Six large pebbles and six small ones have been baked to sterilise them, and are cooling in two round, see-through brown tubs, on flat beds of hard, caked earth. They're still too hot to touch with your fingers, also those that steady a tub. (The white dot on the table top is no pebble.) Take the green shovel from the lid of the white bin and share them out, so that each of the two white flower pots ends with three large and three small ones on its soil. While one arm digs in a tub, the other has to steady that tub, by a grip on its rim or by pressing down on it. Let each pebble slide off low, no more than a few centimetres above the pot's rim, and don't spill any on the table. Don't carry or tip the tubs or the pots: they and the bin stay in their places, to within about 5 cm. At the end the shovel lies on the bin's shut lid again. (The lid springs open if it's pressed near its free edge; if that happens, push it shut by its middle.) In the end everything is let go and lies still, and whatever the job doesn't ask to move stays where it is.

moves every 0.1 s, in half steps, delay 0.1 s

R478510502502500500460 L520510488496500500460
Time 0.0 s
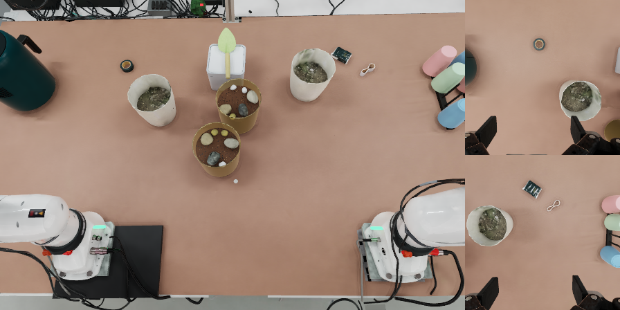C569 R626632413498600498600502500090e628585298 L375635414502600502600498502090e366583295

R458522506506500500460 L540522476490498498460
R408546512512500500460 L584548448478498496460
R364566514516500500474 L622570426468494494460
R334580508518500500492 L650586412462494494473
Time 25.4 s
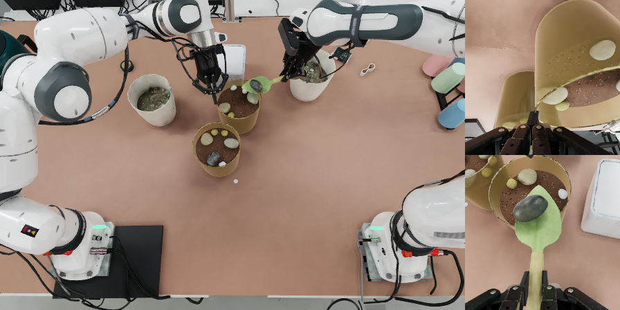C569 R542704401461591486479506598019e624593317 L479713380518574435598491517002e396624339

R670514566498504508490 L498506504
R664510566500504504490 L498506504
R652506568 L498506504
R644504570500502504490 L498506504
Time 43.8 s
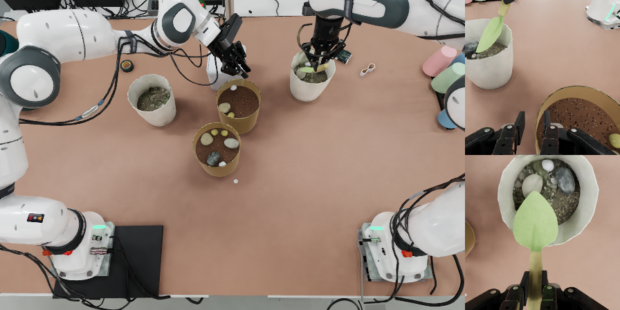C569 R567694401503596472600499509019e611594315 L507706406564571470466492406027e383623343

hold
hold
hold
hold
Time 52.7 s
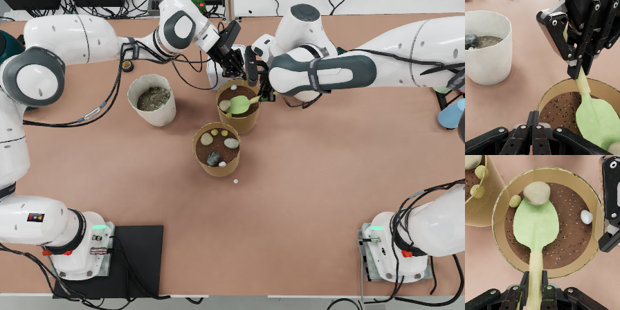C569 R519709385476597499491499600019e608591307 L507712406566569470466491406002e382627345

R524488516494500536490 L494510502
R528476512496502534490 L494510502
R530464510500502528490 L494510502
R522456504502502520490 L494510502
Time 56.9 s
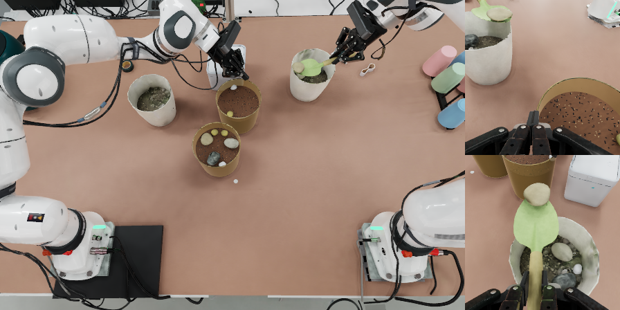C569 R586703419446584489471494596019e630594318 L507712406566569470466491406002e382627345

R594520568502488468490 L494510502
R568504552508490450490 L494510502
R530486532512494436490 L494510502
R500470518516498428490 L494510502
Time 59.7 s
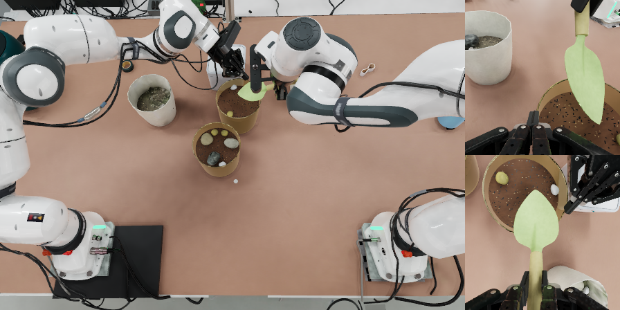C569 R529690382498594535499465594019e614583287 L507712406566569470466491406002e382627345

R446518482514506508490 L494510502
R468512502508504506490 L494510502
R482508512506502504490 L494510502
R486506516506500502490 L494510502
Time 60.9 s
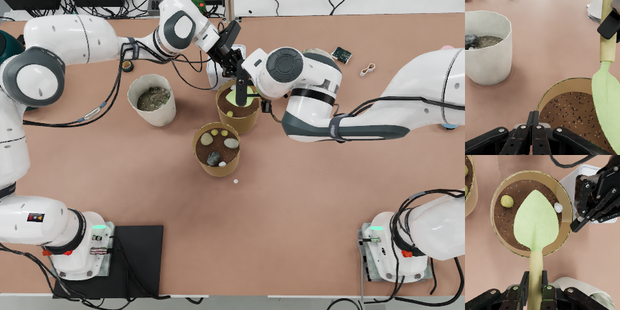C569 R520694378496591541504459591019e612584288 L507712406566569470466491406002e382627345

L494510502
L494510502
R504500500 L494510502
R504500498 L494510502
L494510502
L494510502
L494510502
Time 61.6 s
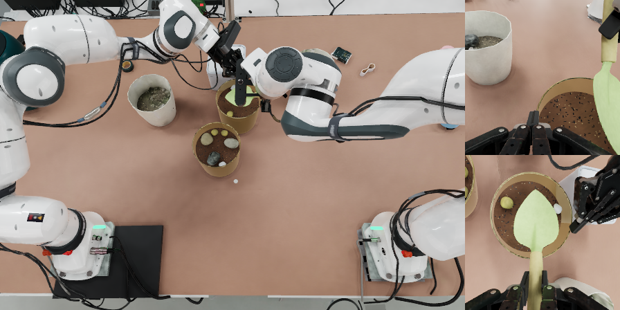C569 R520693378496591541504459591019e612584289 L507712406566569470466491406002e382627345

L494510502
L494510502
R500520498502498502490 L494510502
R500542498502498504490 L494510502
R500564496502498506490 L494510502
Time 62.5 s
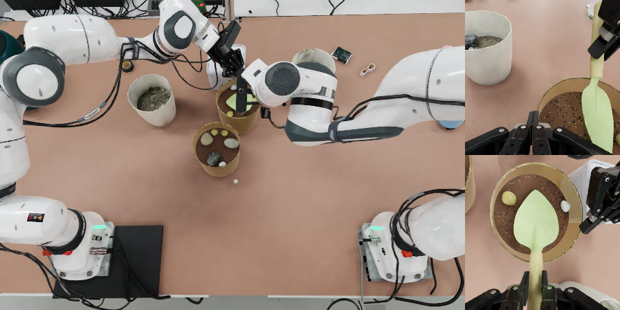C569 R521703378496590543504457590019e610585293 L507712406566569470466491406002e382627345

R484520486 L494510502
R474510478500502496490 L494510502
R470506472 L494510502
R466506470498502494490 L494510502
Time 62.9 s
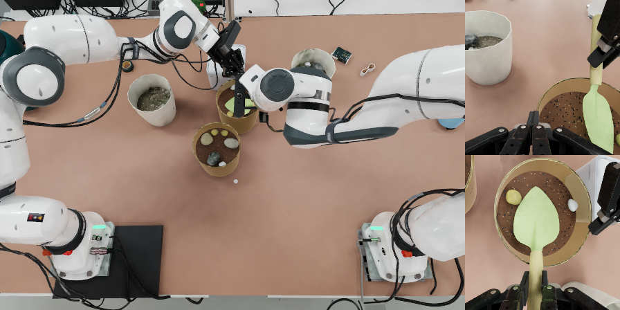C569 R519706376498590543504457590019e608586295 L507712406566569470466491406002e382627345

R464506470 L494510502
R468506474 L494510502
R470508478498502498490 L494510502
R480508484 L494510502
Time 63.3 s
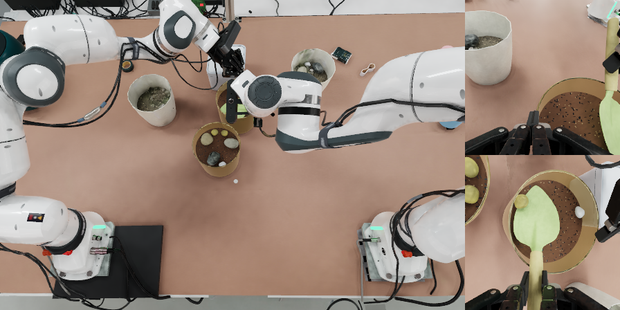C569 R515706372501590543504457590019e606587295 L507712406566569470466491406002e382627345

R486508490 L494510502
R490508494 L494510502
R490508494 L494510502
R490508494 L494510502
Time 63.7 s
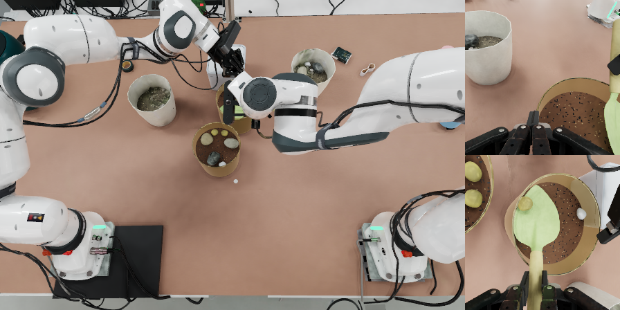C569 R514706371502590543505457590019e605587296 L507712406566569470466491406002e382627345

R490508494 L494510502
R490508494 L494510502
R490508494 L494510502
R492508496 L494510502
R492508496 L494510502
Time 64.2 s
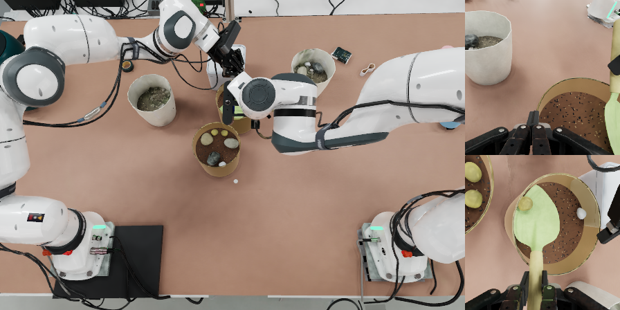C569 R514706371503590543505457590019e605587296 L507712406566569470466491406002e382627345

R492508496 L494510502
R492508496 L494510502
R496508498492498506490 L494510502
R498508500486500510490 L494510502
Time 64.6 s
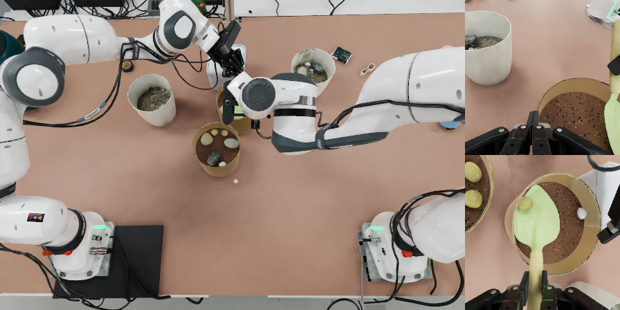C569 R514706371503590543505457590019e605588296 L507712406566569470466491406002e382627345

R502506502480502514490 L494510502
R506504504476504516490 L494510502
R508502504476504518490 L494510502
R510500504478504518490 L494510502
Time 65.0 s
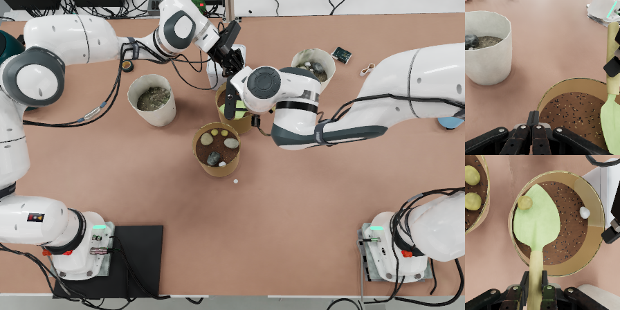C569 R514707372499593536509465593019e606588297 L507712406566569470466491406002e382627345

R512496502478504518490 L494510502
R514494502478504518490 L494510502
R516490500478504516490 L494510502
R516490500480504516490 L494510502
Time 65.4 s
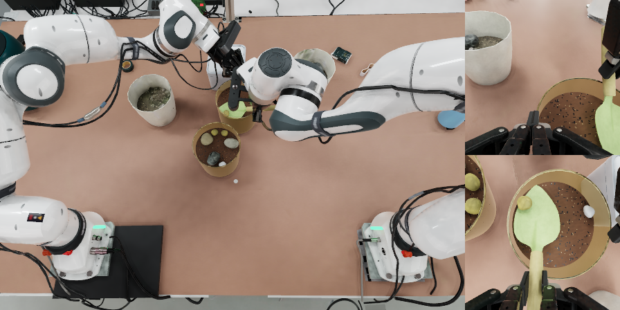C569 R515709373492597524514477596019e607588299 L507712406566569470466491406002e382627345

R516488500480506514490 L494510502
R514488502478506514490 L494510502
R514488504478506514490 L494510502
R514488506478506512490 L494510502
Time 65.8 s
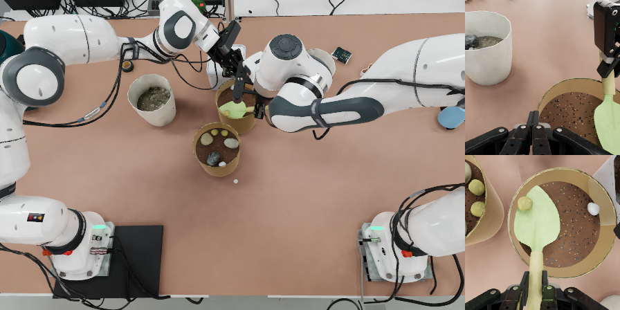C569 R515709373486598514518488598019e608588300 L507712406566569470466491406002e382627345

R518486510480504512490 L494510502
R522484514484504514490 L494510502
R532482522484502518490 L494510502
R542480528484504520490 L494510502
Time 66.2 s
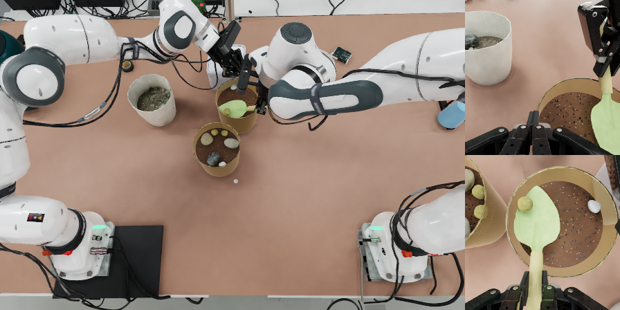C569 R516709374480598505520499598019e609588302 L507712406566569470466491406002e382627345

R548484532486502526490 L494510502
R552486530488502532490 L494510502
R550480522496502534490 L494510502
R550476516502502534490 L494510502
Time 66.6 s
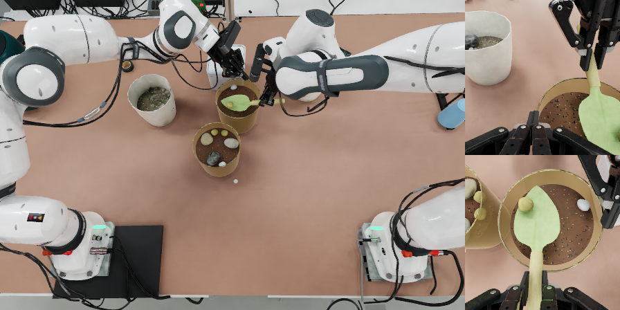C569 R520708379467594497520510597019e612588303 L507712406566569470466491406002e382627345

R544470510510504522490 L494510502
R542462502514504512490 L494510502
R536462494514504504490 L494510502
R532466490512504502490 L494510502
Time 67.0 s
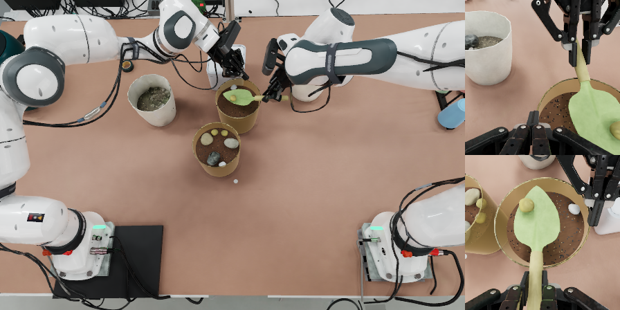C569 R522707382456590497518513598019e614588303 L507712406566569470466491406002e382627345

R534472490510504502490 L494510502
R534478494508506502490 L494510502
R536482496506506500490 L494510502
R534482496506506500490 L494510502
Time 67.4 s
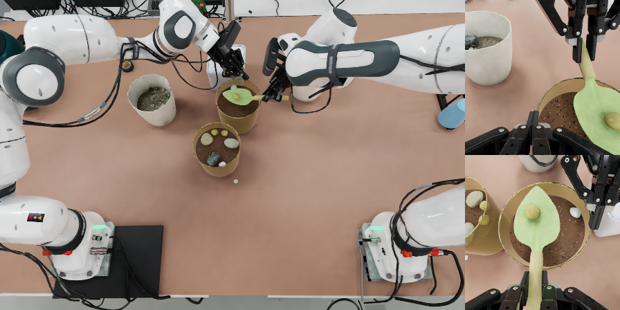C569 R522705381455589498518511598019e614587301 L507712406566569470466491406002e382627345

R532482498506504500490 L494510502
R524480498506502500490 L494510502
R516480500 L494510502
R506484502 L494510502
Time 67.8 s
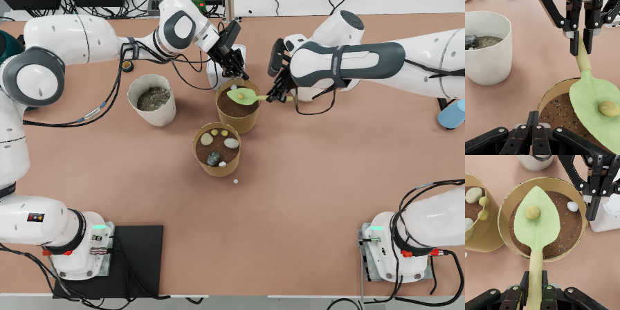C569 R526704381455589500520510598019e615586298 L507712406566569470466491406002e382627345

R500492502 L494510502
R496500502 L494510502
R494504500 L494510502
R494506500 L494510502
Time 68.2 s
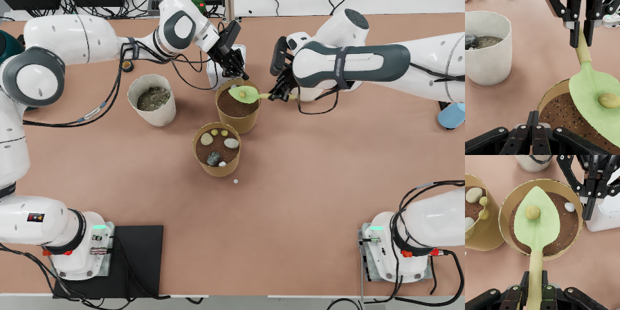C569 R527702381455589502520507598019e615585295 L507712406566569470466491406002e382627345

R492506500 L494510502
R492506500 L494510502
R492504500 L494510502
R492504502 L494510502
R494504502 L494510502
R494502504 L494510502
R494500506 L494510502
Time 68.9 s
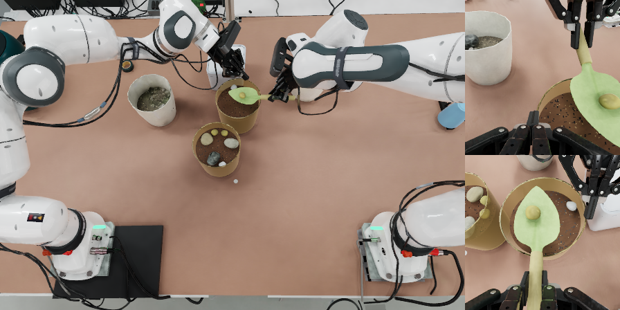C569 R527703380455590501520508598019e615585295 L507712406566569470466491406002e382627345

R494498506 L494510502
R494496506 L494510502
R496496504 L494510502
L494510502
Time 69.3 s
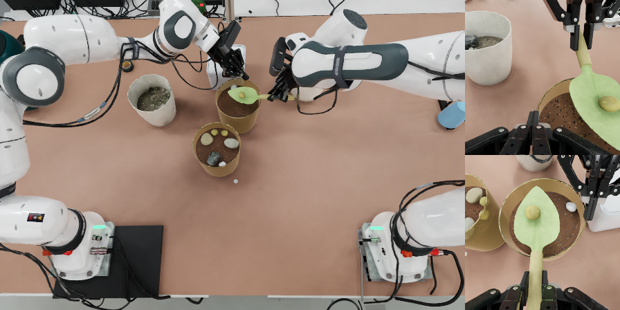C569 R526703381455589501520509598019e615585296 L507712406566569470466491406002e382627345

L494510502
L494510502
L494510502
R512500504 L494510502500498504525
R520500510500496498490 L494510502500498504525
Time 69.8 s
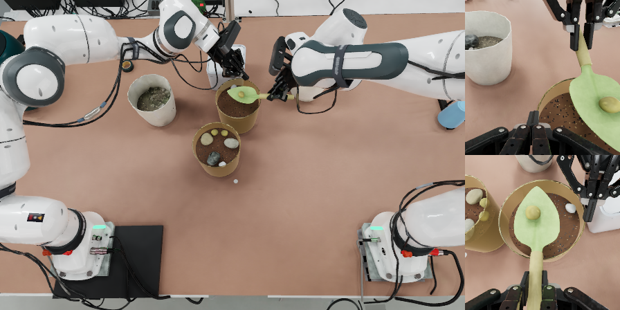C569 R526703381455589501520509598019e615585296 L507712406566569470466491406002e382627345

R546498526500492498490 L494510502500498504525
R570494540500488498490 L500500496500500502511
R606492562500482498490 L508488494
R632490580500476496490 L510484494
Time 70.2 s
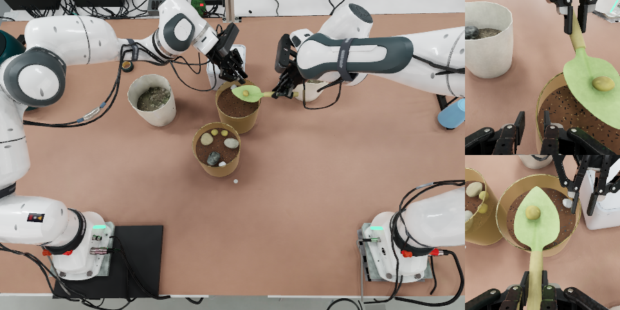C569 R532703384455589499515509598019e616585297 L505716407565570471467491406027e382627345

R652490594500472496490 L508464498
R662494602500468496490 L506448502
R664500606500466496490 L500424502500500502500
R662506608500466496490 L494408500498502504500
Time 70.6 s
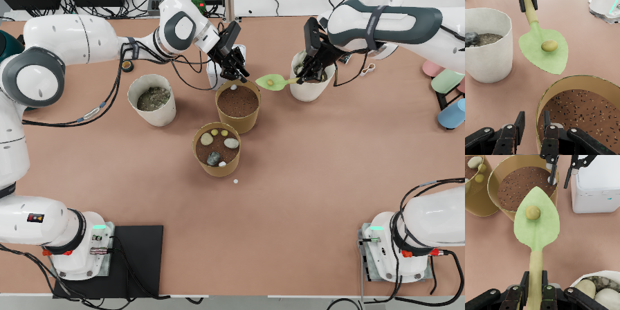C569 R555700397456589493501508600019e621586302 L506712407565571472466493406027e383625344

R660512610500466496490 L460416470506510524500
R658514610500464496490 L428430442516518542500
R650518608498464496490 L398452412530524560500
R644520606498466496490 L376468390538528574500
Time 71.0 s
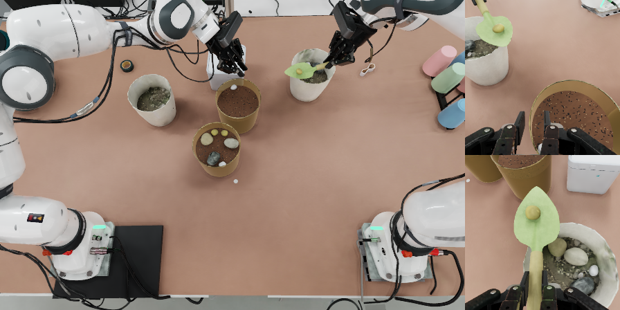C569 R579700412458590486483507598019e627591313 L503701403555579472460496409027e383616338

R632524602498468496490 L374482390548530578500
R624526596500470494490 L378488398556532578500
R598516578506478482490 L394494416562534572500
R574502560514484468490 L410498430564536568500
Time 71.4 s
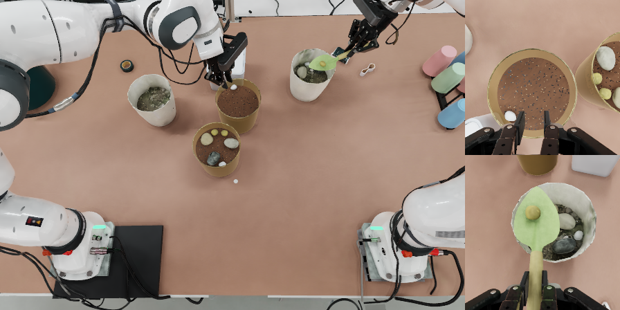C569 R600704426461590480468507594019e633600326 L488698389518598489443501418027e386600322

R538482532522490454490 L430504448566536562500
R512462512528492444490 L446508462566536556500
R492446494532498436490 L466512478566536548500
R486436478534500434490 L482514490566538544500
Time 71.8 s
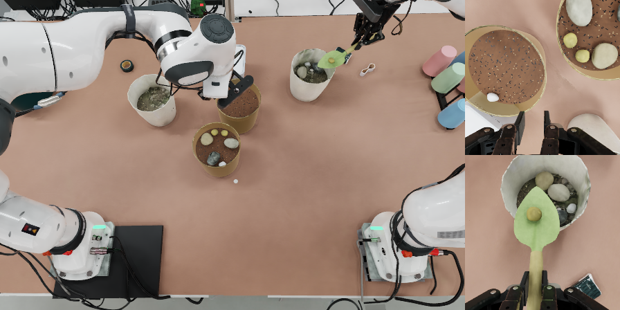C569 R606704434480597487462505592019e631602328 L480698381488596524425507434027e390592308

R482434464534500434490 L492524500562534538500
R484436460534502434490 L498532504556532532500
R490448464528502444490 L498536506538520522500
R492462470524502454490 L500542508522508512500
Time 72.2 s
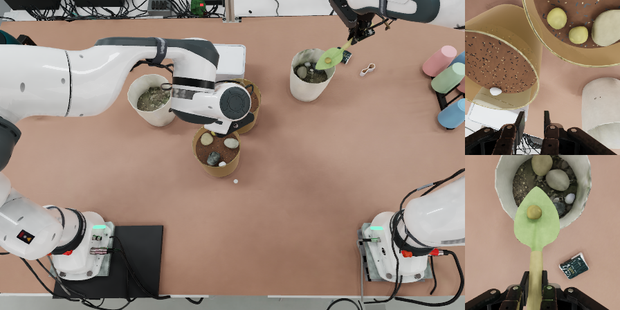C569 R599695432512599501462504592019e622595320 L479701379479579557411509455027e394591303

R506476480518502470490 L500532514510500504500
R518486488512504480490 L500522518
R526490492508504488490 L502512516
R528490492506504492490 L506506512
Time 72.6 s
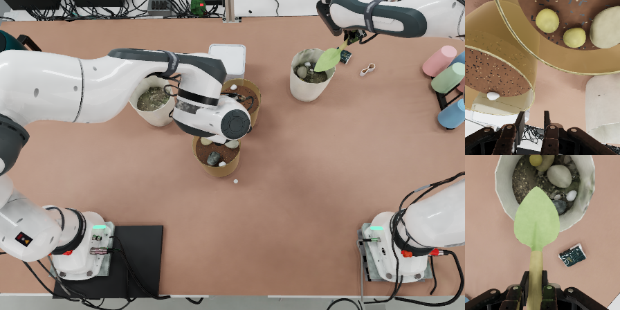C569 R596692430525596508462503592019e619593316 L479705379478575563409508459027e396592303

R524488492506502492490 L508506508
R520488492506502492490 L508506508
R514490490506502494490 L508506506
R506492490 L508506506
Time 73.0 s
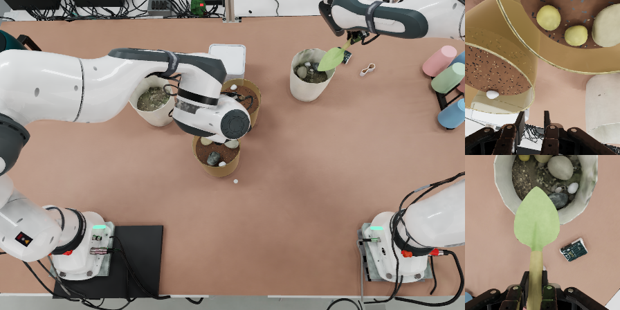C569 R599692430528596508463503593019e619593315 L478705380478574563410509458027e396593304

R502494494 L508504504
L506502504
R496502502 L504500502
R496504504
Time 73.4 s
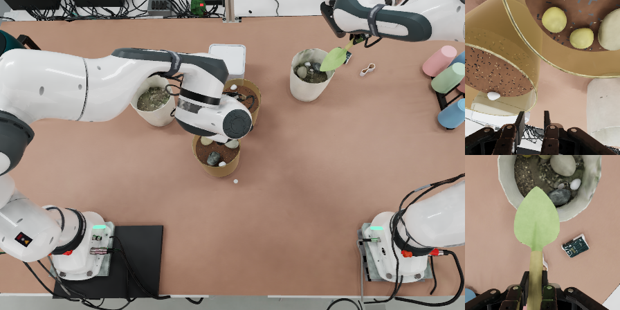C569 R600691428529595510464501593019e619591313 L479706381478574563410509457027e397593305

R496504504
R498504504
R500502504
R500502504
R500502504
R500502504
R500502504
R500502504
R498502504
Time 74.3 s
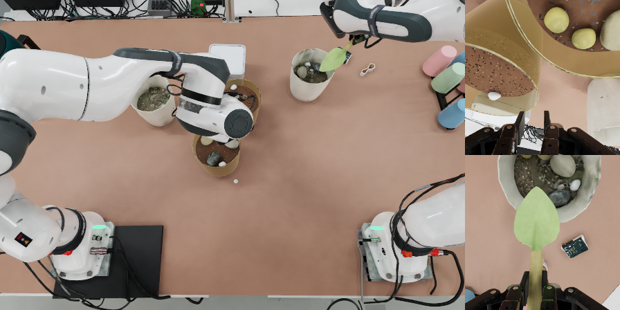C569 R600691428529595510464501593019e619591313 L480706381477574563410509457027e397594305

R498502504
R498502504
R500480504498502500490 L496506500
R502460502496504502490 L496512498
R488432494492512504490 L494528498
R474412484488520506490 L494544496
R422428462480532512490 L494550494
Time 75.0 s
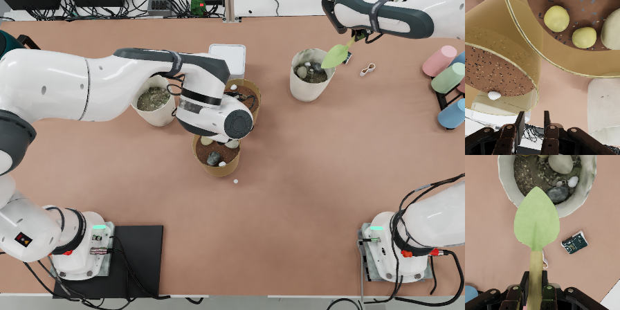C569 R600686429530595509466502594019e619592313 L479707381477574563410509457027e397594305

R376454444476540516490 L496550494
R340486432472544520490 L500536494
R322508430470546522490 L502524496
R320522430468546522490 L502512496
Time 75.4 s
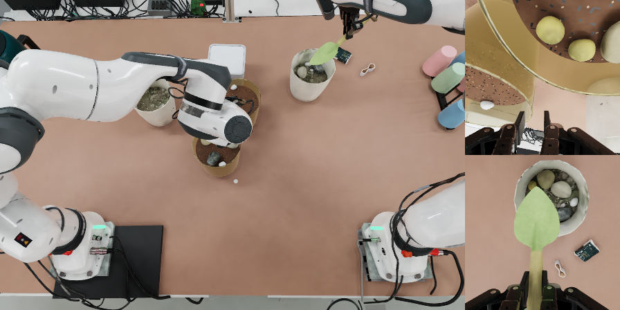C569 R586678420524597495485509598019e616593316 L478712381476574563410508456027e399596307

R324524430468546524490 L504508498
R324524428468546524490 L504508498498502498473
R322522424468546524490 L504508498498502498473
R330524422470542524490 L504508498498502498474
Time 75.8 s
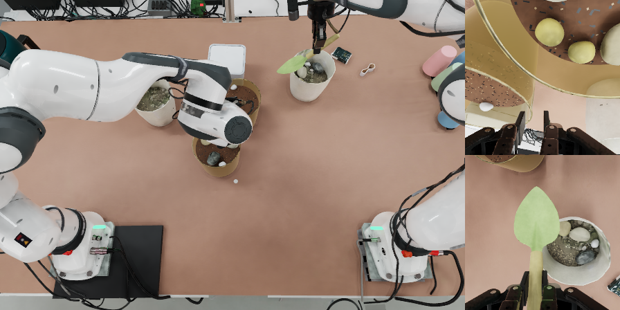C569 R560683409511597477507522597019e611599322 L478713380476574563410508457018e399596307

R336530424472540522490 L502506498498500500491
R346538426474536522490 L498508498
R348544430478536522490 L498508498
R372540440482528520490 L498508498
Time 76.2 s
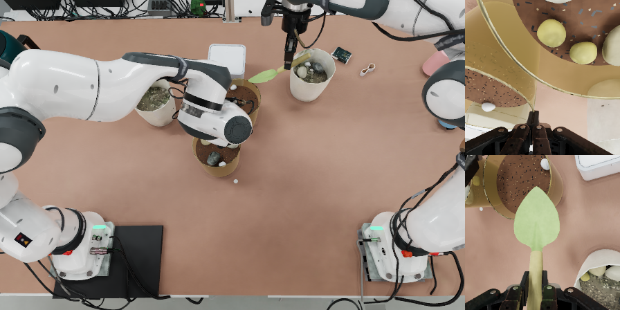C569 R538688399495594465524535591019e607603326 L479713381477574563410509457002e399596307

R398534446484524516490 L498510498
R436518460488514512490 L498510498
R462504472492510508490 L498510498
R478494480494506506490 L498510498
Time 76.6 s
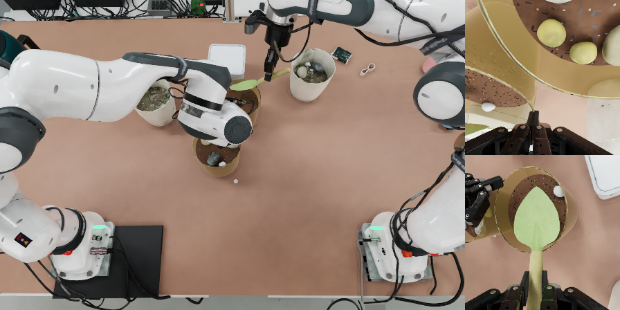C569 R524695393486591461531542586019e604606327 L479713381477574563410509457002e399596307

R482490482496504506490 L498510498
R484490482496502506490 L498510498
R484490482496502506490 L498510498
R490492484 L498510498
